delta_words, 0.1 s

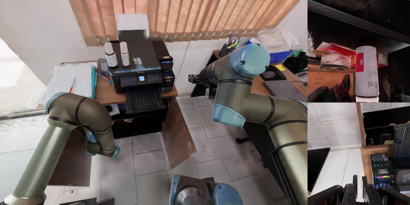R 230 423 415, -2 82 57, -100 0 -3, 10. L -495 917 469, -61 42 67, -74 0 -67, 61. Camera 988, 6 83 56, 100 -7 0

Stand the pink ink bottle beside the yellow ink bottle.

R right 0 close 1 L down 2 near 1 tipaway 0 open 1
